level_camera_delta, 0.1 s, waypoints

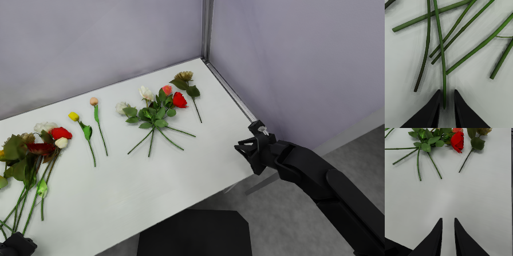R 148 476 209, -54 64 54, 71 0 71, 16. L -472 593 -48, -34 90 27, 61 -1 79, 18. Base. Camera 607, 1 87 50, 100 -1 0

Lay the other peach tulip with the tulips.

R500500500500499501501 L499500499501500500482 B500500499
